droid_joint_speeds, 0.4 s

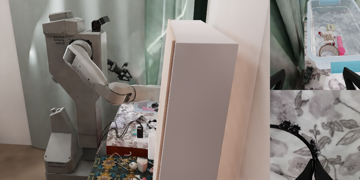R joints -64 -44 88 93 17 -11 75, 568 -149 64, 1 0 -100, 76 65 1, 4. L joints -53 1 21 -155 7 44 18, 278 289 226, 84 -6 -53, -8 -100 -1, 89. Camera 560 -1747 873, -11 93 -34, 99 12 0

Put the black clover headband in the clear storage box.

[-0.11, 0.01, 0.01, 0.19, 0.06, 0.24, 0.05, 1.00, 0.00, 0.00, 0.00, 0.00, 0.00, 0.00, 0.00, 0.01]
